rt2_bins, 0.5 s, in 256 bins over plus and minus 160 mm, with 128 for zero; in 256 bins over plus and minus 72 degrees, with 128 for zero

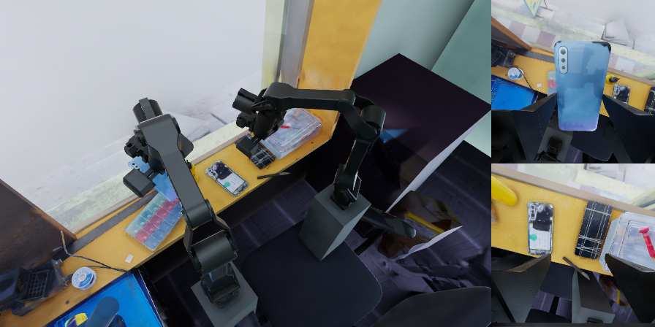R 294 -97 128, 20 5 -98, 25 -97 0, 85. L 299 236 247, 34 13 -93, 30 -95 -2, 72. Camera -184 313 903, 46 -35 -82, -60 -80 0

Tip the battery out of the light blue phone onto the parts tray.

0 143 211 83 123 141 121 0 137 224 175 132 114 136 50
